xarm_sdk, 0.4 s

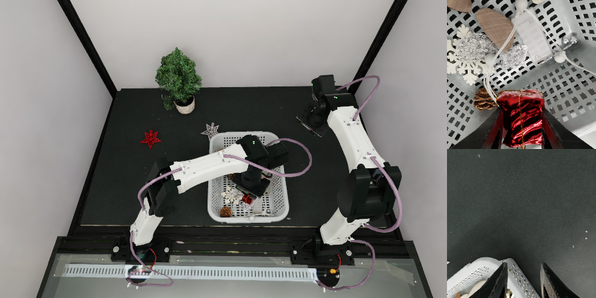R 390 -269 200, 43 4 -90, -57 -76 -31, 26. L 158 -65 131, -7 -1 -100, -55 -83 4, 28. Camera -182 -16 941, 54 4 -84, 2 -100 -4
right.set_servo_cartesian([389.8, -269.3, 199.7, -161.3, -17.5, -42.7])
right.set_gripper_position(238)
left.set_servo_cartesian([157.6, -65.2, 130.6, 177.4, 3.2, -33.4])
left.set_gripper_position(258)

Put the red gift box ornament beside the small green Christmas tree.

right.set_gripper_position(235)
left.set_servo_cartesian([179.4, -39.8, 167.1, 176.3, -3.5, -32.6])
left.set_gripper_position(210)
